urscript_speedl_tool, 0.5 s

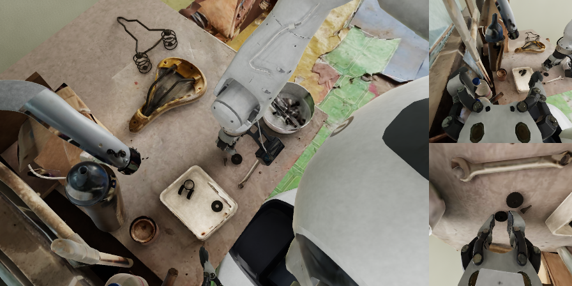R 45 916 336, 0 100 0, -64 0 -77, 28. L -80 671 10, -61 20 77, 79 5 61, 120. Camera 929, 0 94 34, 100 0 0

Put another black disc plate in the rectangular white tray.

speedl(in_tool([0.004, 0.014, -0.071, 0.00, 0.00, 0.00]), a=5) # right
rq_move(255) # right
speedl(in_tool([0.000, 0.000, 0.000, 0.00, 0.00, 0.00]), a=5) # left
rq_move(0) # left
